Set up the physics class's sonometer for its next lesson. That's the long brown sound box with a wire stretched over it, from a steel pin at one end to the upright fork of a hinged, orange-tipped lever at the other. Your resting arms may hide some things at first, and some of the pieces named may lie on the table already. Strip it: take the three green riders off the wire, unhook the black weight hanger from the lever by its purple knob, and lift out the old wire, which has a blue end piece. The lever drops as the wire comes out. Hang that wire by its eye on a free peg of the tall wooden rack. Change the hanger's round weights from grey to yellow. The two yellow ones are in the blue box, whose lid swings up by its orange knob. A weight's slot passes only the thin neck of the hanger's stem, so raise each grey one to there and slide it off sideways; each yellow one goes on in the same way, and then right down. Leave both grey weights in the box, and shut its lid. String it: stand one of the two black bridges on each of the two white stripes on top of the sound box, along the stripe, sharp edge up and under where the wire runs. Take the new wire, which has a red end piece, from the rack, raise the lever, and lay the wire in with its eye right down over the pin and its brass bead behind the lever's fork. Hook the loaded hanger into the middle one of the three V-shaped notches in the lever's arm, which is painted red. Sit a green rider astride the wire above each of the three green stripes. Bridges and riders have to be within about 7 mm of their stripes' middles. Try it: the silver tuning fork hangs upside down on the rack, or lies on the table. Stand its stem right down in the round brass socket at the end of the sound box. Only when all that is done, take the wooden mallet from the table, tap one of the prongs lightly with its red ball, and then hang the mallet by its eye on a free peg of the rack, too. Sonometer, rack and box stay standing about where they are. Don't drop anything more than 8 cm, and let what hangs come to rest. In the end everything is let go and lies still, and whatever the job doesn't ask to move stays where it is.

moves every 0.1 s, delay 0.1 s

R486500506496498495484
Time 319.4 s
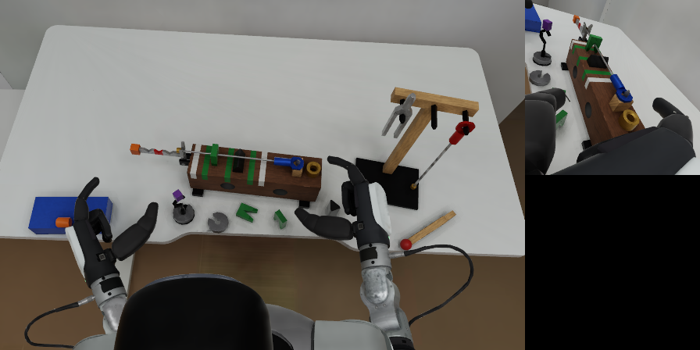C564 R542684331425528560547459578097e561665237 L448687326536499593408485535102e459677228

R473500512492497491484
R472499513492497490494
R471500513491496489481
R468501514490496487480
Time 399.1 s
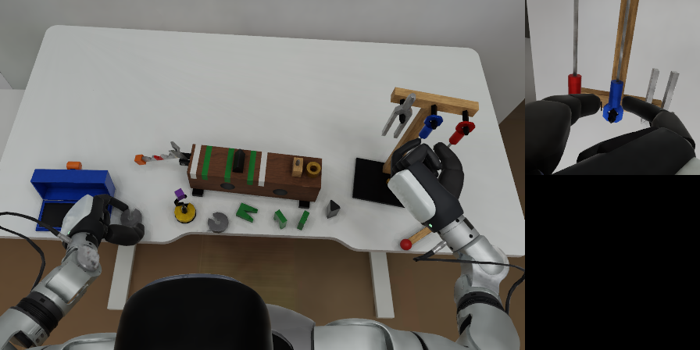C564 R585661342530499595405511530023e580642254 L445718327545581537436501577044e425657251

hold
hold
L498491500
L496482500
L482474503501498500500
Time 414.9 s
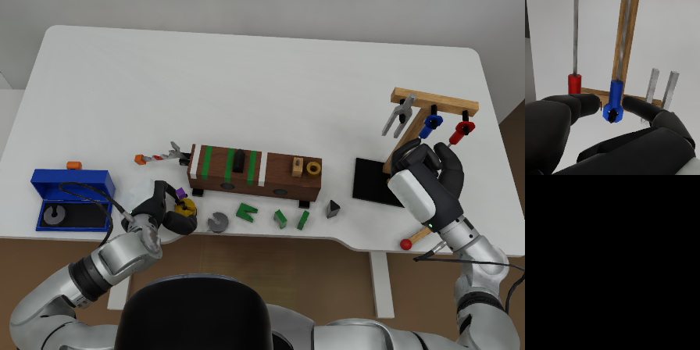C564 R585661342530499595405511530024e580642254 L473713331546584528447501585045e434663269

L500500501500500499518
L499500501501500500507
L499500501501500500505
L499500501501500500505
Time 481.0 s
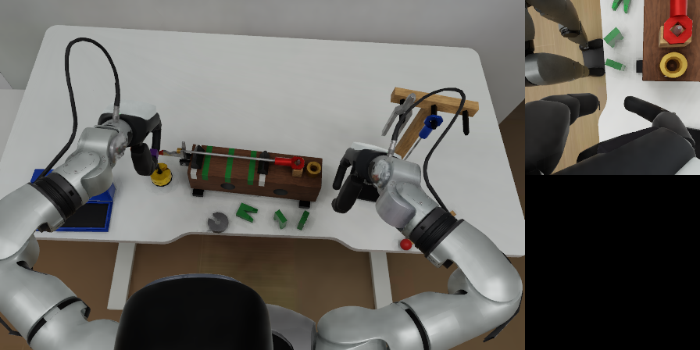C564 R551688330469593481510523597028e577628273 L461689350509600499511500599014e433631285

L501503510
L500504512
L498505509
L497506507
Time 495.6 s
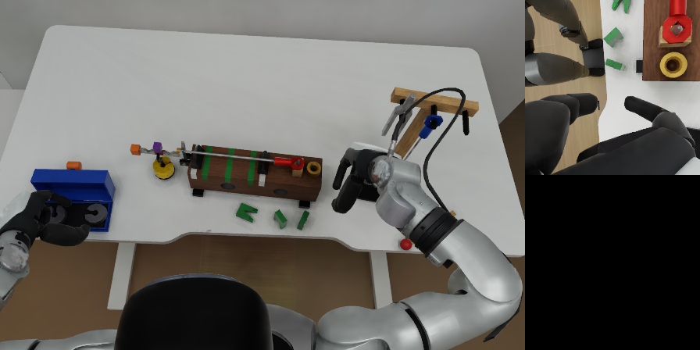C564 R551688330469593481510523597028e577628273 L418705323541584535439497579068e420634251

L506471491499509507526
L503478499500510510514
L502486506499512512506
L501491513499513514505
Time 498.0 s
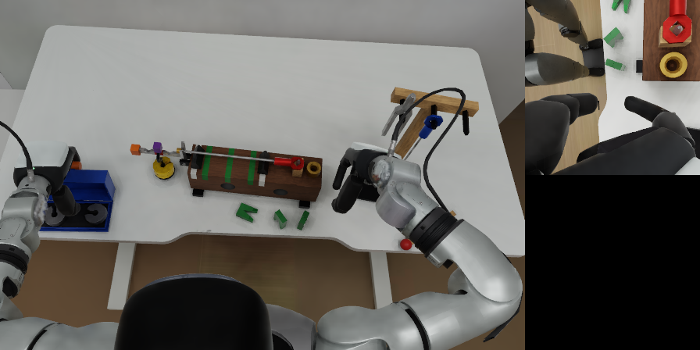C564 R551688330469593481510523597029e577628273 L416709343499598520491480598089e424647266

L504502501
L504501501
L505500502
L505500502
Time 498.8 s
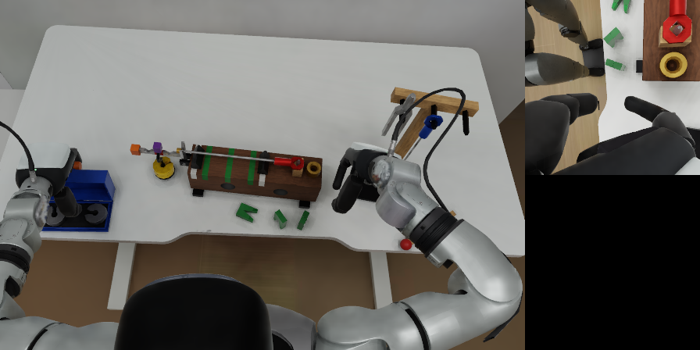C564 R551688330469593481510523597029e577628273 L416710343500598520492480598089e424648266

L502499501
hold
hold
hold
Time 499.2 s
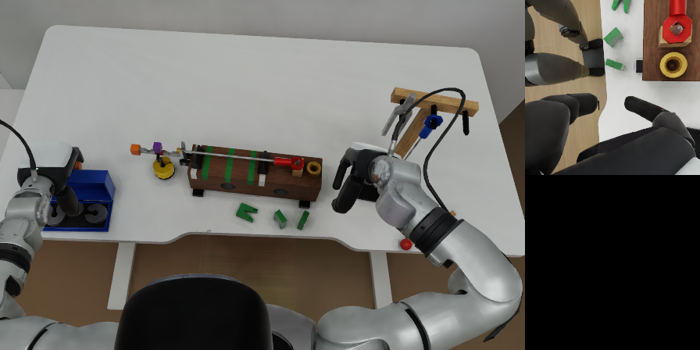C564 R551688330469593481510523597029e577628273 L417710344500598521492480598090e424647266

hold
L499497496
L498495492
L501493489
L500492489
L503487481
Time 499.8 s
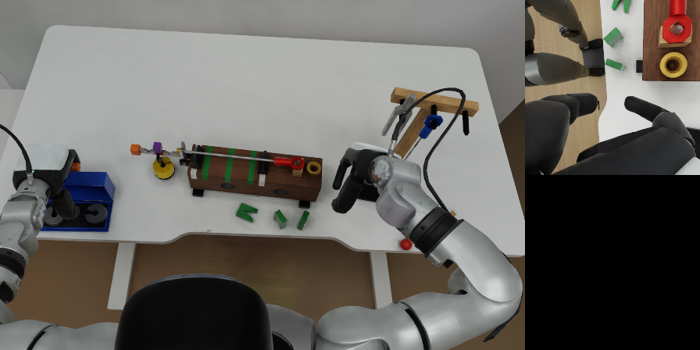C564 R551688330469593481510523597029e577628273 L416707341499598520492480598090e422644262

L502483473
L507483467
L505483467
L509492467501502498500
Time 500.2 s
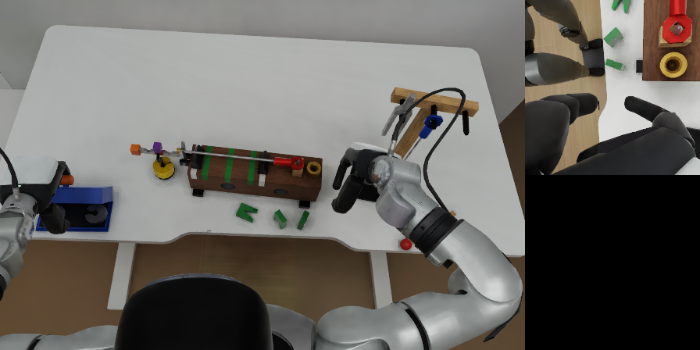C564 R551688330469593481510523597029e577628273 L415702329498598519492481598090e420636254

L510497469501502497500
L505500478
L503504478
L501505480
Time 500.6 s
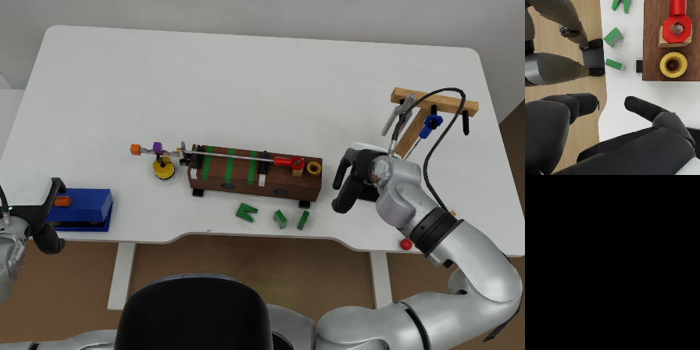C564 R551688330469593481510523597029e577628273 L417700320500598521493479597090e420627250

L499505479
L499504483
L498498483
L498492482
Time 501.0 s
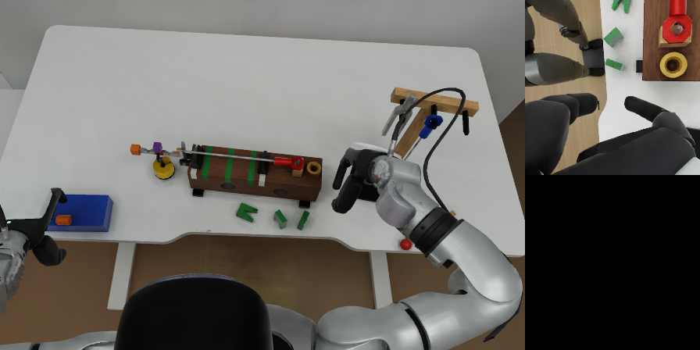C564 R551688330469593481510523597029e577628273 L417700315500598522493478597090e422623249

L498493486
L499500491
L498505494497498499500
L496505494497498500500
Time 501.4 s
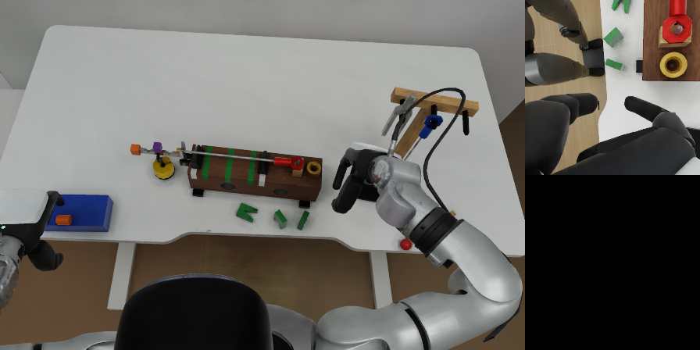C564 R551688330469593481510523597029e577628273 L417697313500597522493478597090e423619248

L496505494
L496503496
L497503497
L497502497
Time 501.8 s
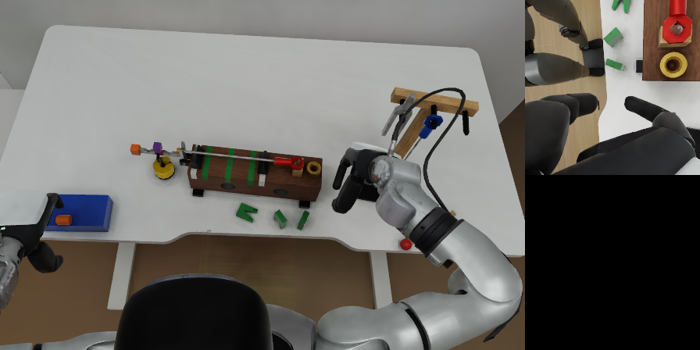C564 R551688330469593481510523597029e577628273 L417698312500598521492480598090e423619248

L498501498
hold
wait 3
L515502501500500497500
L530504503499499494500
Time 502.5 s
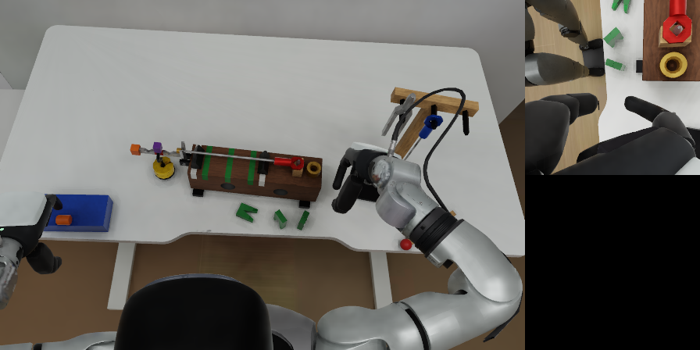C564 R551688330469593481510523597029e577628273 L417699312500598520491480598090e423619248

L541505505499499491500
L532503505500499493500
L532502505500499493500
L536502505500499493500
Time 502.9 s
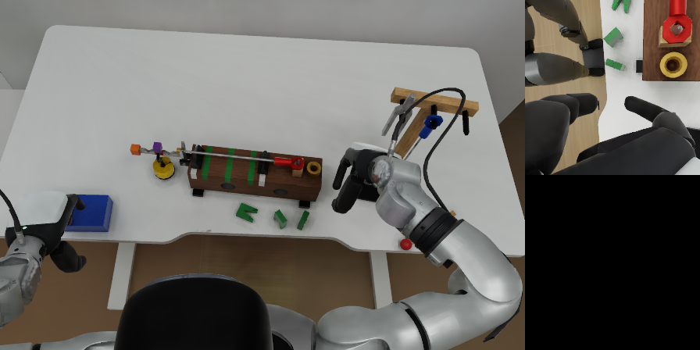C564 R551688330469593481510523597029e577628273 L428700313508598519486483598090e422622249

L542503506500499492500
L532501505500501494500
L530500505500500494500
L536500506500500493500
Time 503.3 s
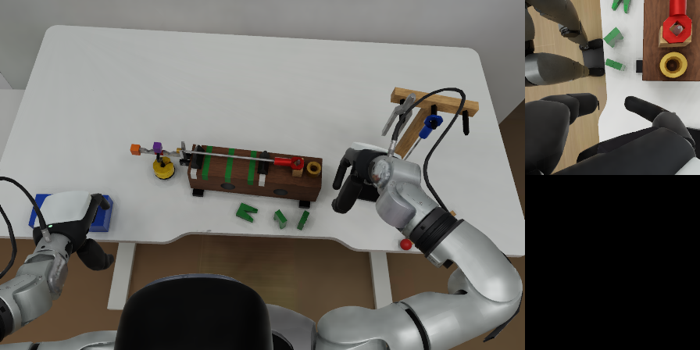C564 R551688330469593481510523597029e577628273 L439702314516597517483485597090e420628250

L546502506500500491500
L530500505501500495500
L528499505501500496500
L535499506501500494500
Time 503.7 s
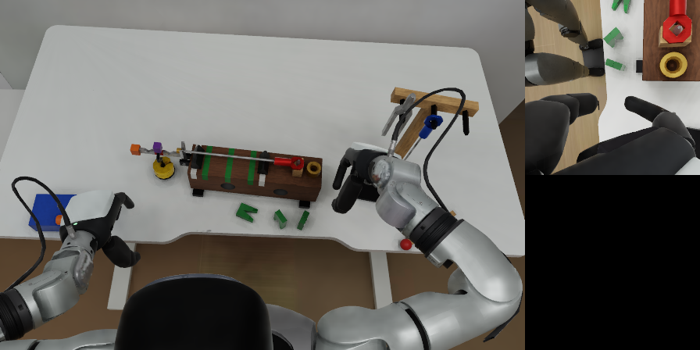C564 R551688330469593481510523597029e577628273 L451704316525595516480489597090e420638253

L544500507501500492500
L532500503501501494500
L527501503501500496500
L535499505502500493500
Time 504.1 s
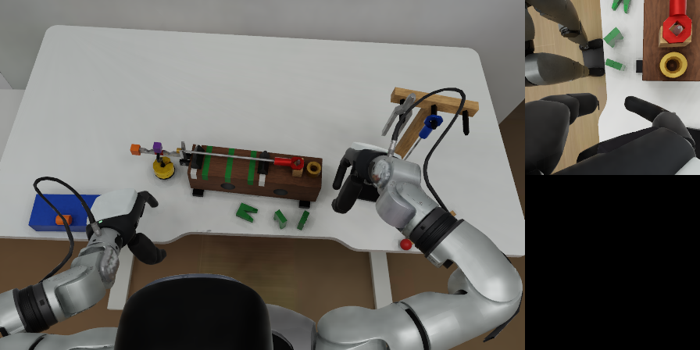C564 R551688330469593481510523597029e577628273 L462706317532593516478491597090e422648259

L543499507502500492500
L528498506502500495500
L531498505502500494500
L535498506502500493500
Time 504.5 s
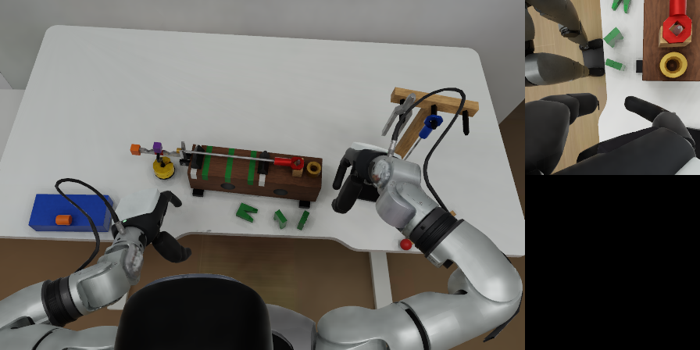C564 R551688330469593481510523597029e577628273 L473707319540590515475495597090e428657264

L545498507502500491500
L532497506502500494500
L528499506502499495500
L534498507502500494500
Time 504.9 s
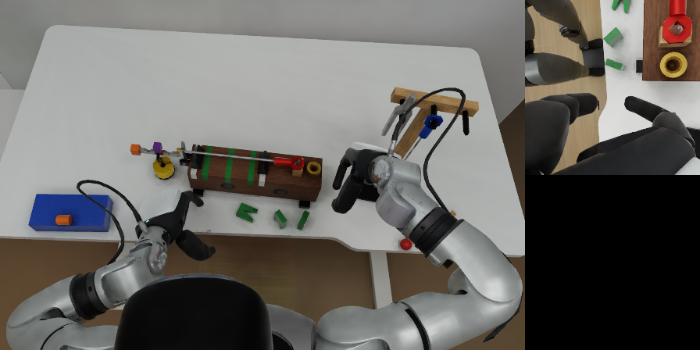C564 R551688330469593481510523597029e577628273 L485709320547587515473498596090e435665268

L541497508503500492500
L533495506503500494500
L526495507504500495500
L526494506504500495500
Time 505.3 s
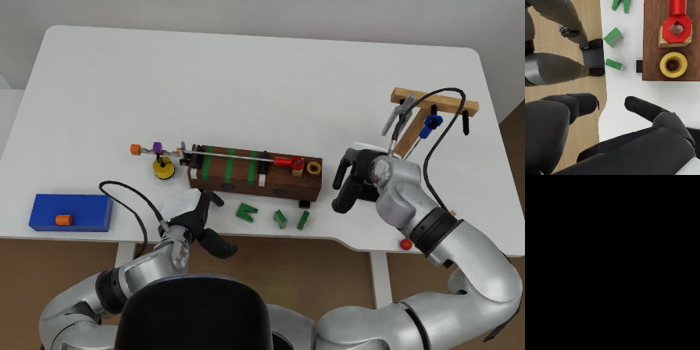C564 R551688330469593481510523597029e577628273 L496710321554583515472502596090e442670270

L525494506504501495500
L524493504504501495500
L522493503504502495500
L519491504504501496500
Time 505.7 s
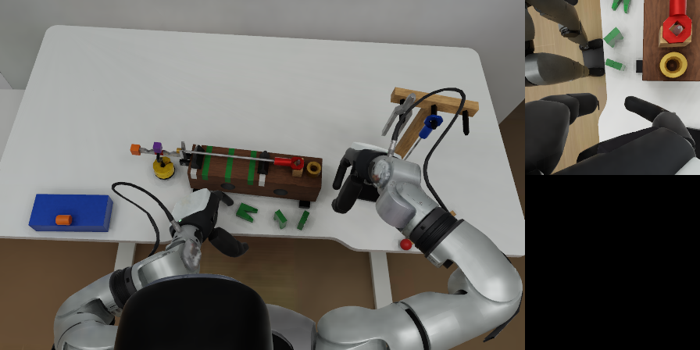C564 R551688330469593481510523597029e577628273 L502712323557581515470503595090e446672271

L519490503504502496500
L517491503504502497500e506499506
L517491503504502497500e505499506
L521492499502503496500
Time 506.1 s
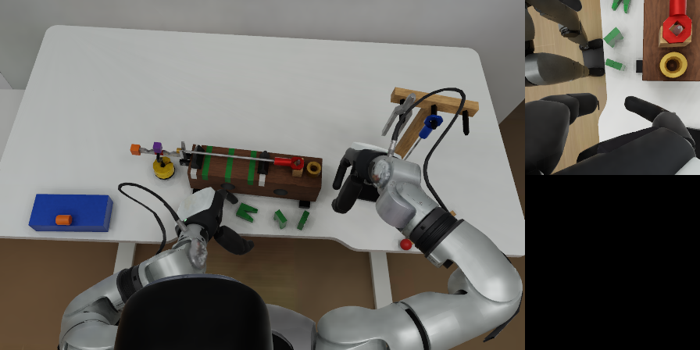C564 R551688330469593481510523597029e577628273 L504712324557580517469502595090e448672271

L519491499503503496500
L513490501504502497500
L512489501504503497500
L511489500504503497500
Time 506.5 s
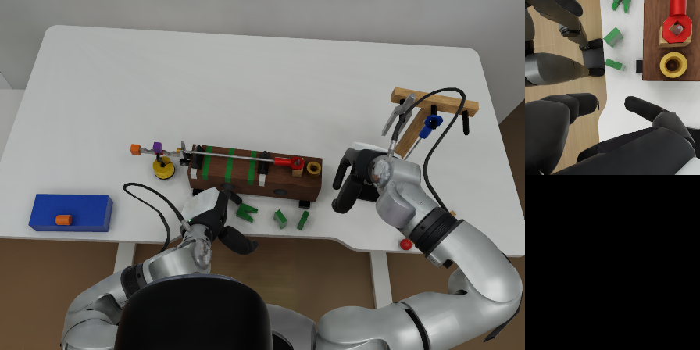C564 R551688330469593481510523597029e577628273 L506713324559579516469503595090e449673272

L512489500504503497500
L512489499504503497500
L509491500503502498500
L505493502
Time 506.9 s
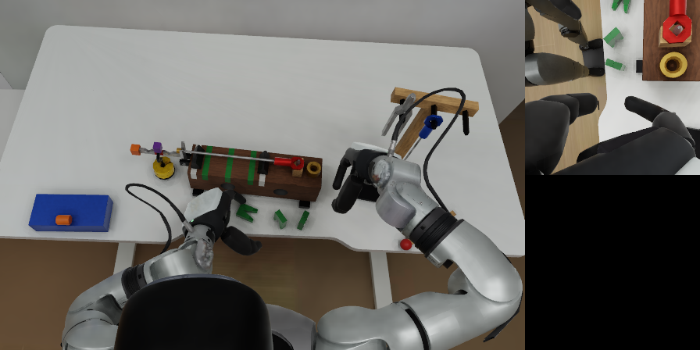C564 R551688330469593481510523597029e577628273 L508711324561578517471502596090e449673272

L502496501
L500498501
hold
hold
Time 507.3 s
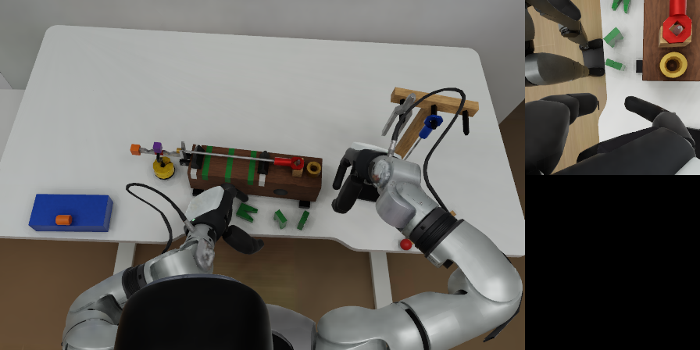C564 R551688330469593481510523597029e577628273 L508710324561577517471501596090e450673272

hold
L502508503
L503517506
L504519506
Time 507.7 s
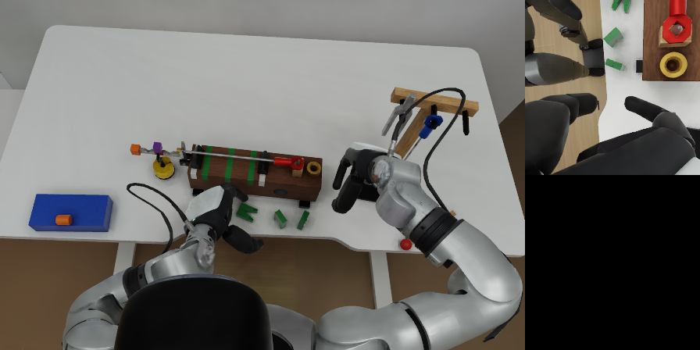C564 R551688330469593481510523597029e577628273 L508712325561577518471501596090e450673272

L504517504
L500510496
L495505490
L495500486
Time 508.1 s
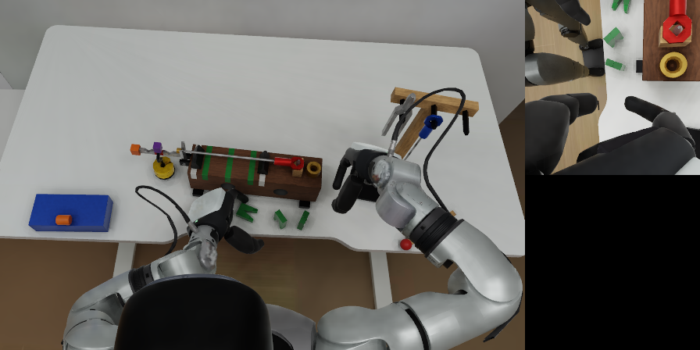C564 R551688330469593481510523597029e577628273 L508717325560578518471501596090e449673271

L496499487
L496500489
L497501493
L498501493
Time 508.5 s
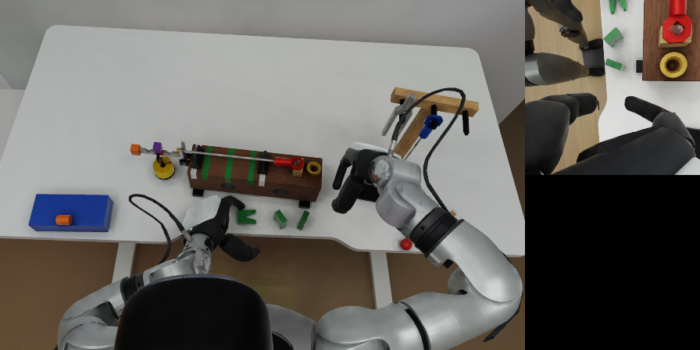C564 R551688330469593481510523597029e577628273 L506716321561577518471501596090e447673268

L497501492
L496501491
L496501491
L497502493
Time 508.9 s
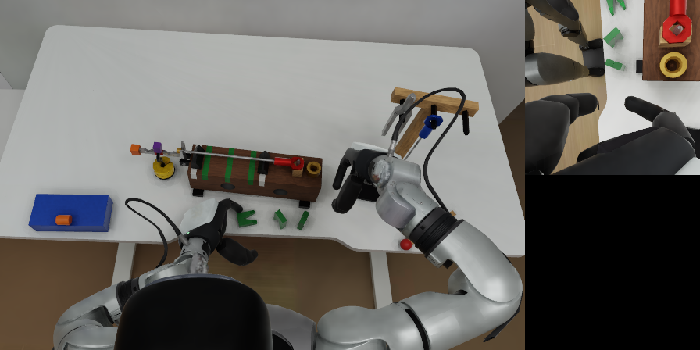C564 R551688330469593481510523597029e577628273 L505716319561577518471500596091e446673267

L499502495
L500502497
L500502497
L500502497
L500502498
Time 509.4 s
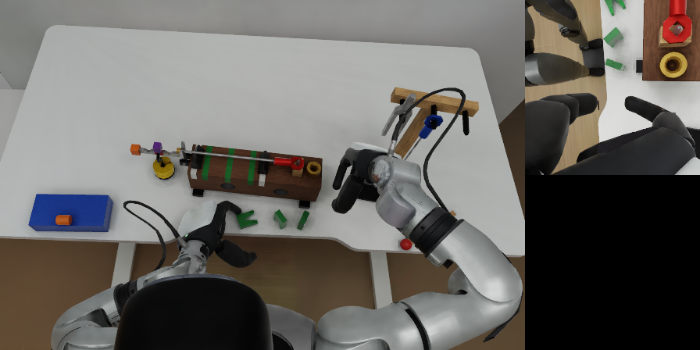C564 R551688330469593481510523597029e577628273 L505716319561577518471501596091e445673266

hold
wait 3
L500500506500498499500
L500499511501497498500
L500498512501496498500
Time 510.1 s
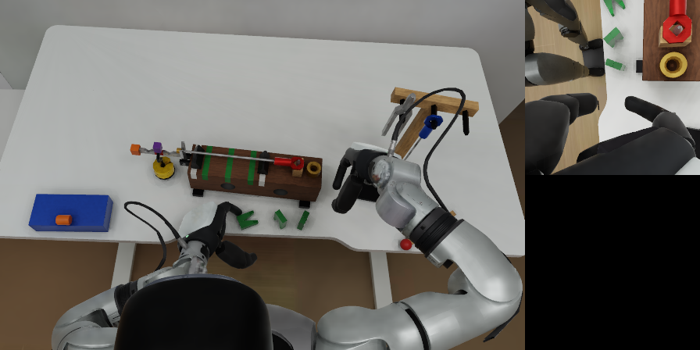C564 R551688330469593481510523597029e577628273 L505717319561577518470501595091e446674266

L500497513501497498480
L501497512501497498480
L500498512501497498492
L501499510501497498500
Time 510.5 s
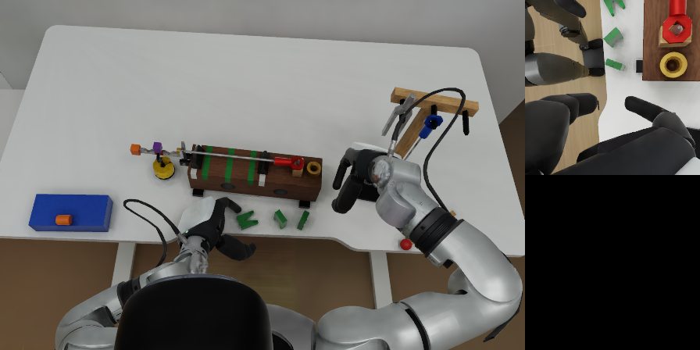C564 R551688330469593481510523597029e577628273 L505717323562576521466501594076e447674267

L501499511501497498480
L501499511502497498480
L501499509501498498493
L500498507501499499494
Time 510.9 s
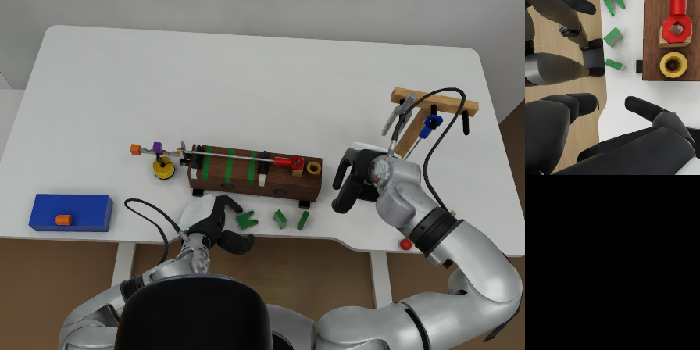C564 R551688330469593481510523597029e577628273 L505717325562575524464501593055e448674267

L500498504501499499492
L501497502
L501497502
L501497503
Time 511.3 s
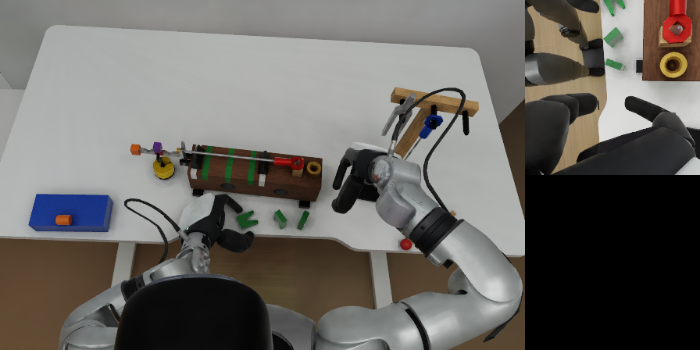C564 R551688330469593481510523597029e577628273 L505717326562574524463501593049e448674267

L501497502
L501498502
hold
hold
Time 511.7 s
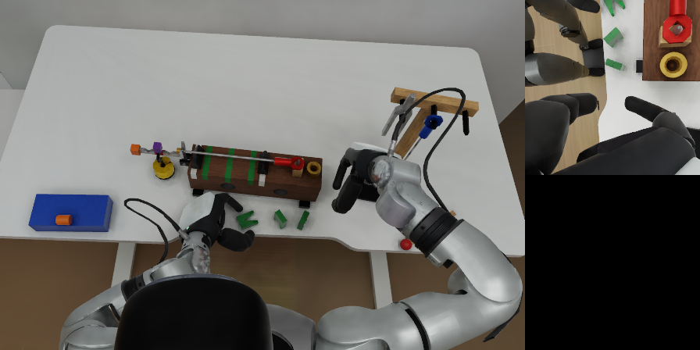C564 R551688330469593481510523597029e577628273 L505717326563574525463501593049e448675267

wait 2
L500503500499499502493
L500506499499498503493
L498507499498499503493
L496505499
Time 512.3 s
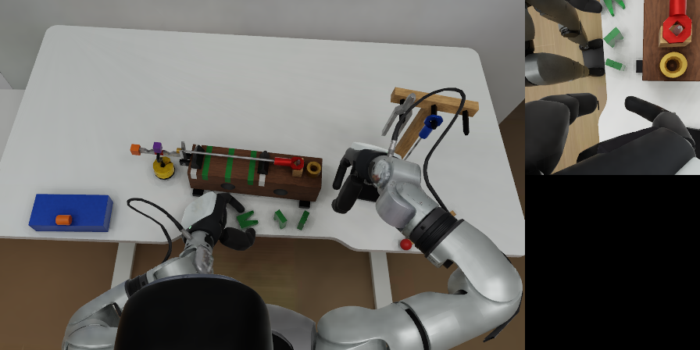C564 R551688330469593481510523597029e577628273 L506717326562575525462501592040e449675268

L498503498
L500503497
L500503497
L501502497
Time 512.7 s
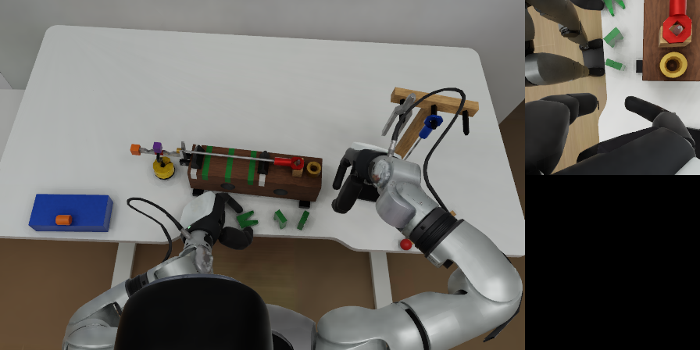C564 R551688330469593481510523597029e577628273 L505718327561575525461500592037e449675268

L500502497499500500478
L500502498499500500478
L500501498500500500488
L500501498500500500488
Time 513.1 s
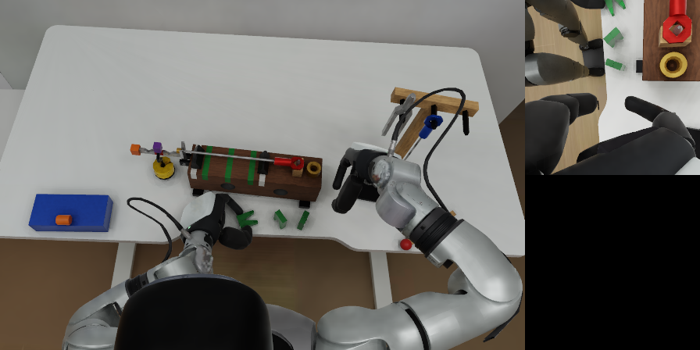C564 R551688330469593481510523597029e577628273 L505718326561576525461500592029e449675268

L501501499500500500488
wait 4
L496478501502503500490
L493455503505506500490
L492440508507508500490
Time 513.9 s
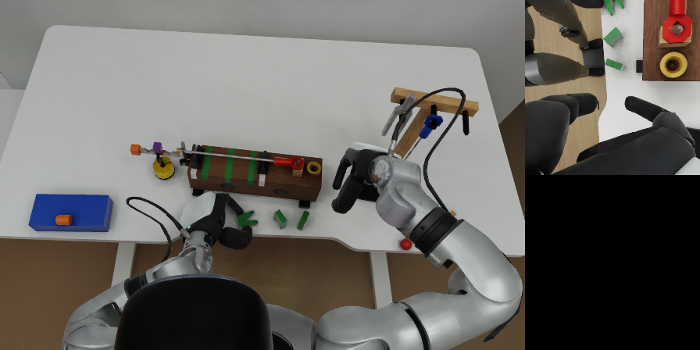C564 R551688330469593481510523597029e577628273 L504713326561576524465499594029e447673270

L489439514508508500490
L488448517507509507490
L488452519508510512490
L484461522508509517490
